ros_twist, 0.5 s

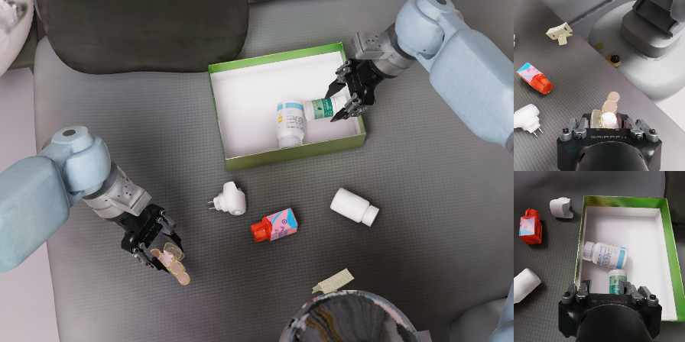R 616 -162 101, 2 44 -90, 100 4 4, 48. L 370 174 106, -33 -36 -87, -74 68 0, 42. Camera -45 97 1477, 37 -7 -92, -17 -99 0

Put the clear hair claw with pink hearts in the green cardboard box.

right_twist: {linear: {x: -0.009, y: 0.002, z: 0.006}, angular: {x: 0.00, y: 0.01, z: 0.01}}
right_gripper: {position: 0.048}
left_twist: {linear: {x: 0.011, y: -0.008, z: 0.008}, angular: {x: 0.00, y: 0.01, z: 0.05}}
left_gripper: {position: 0.031}
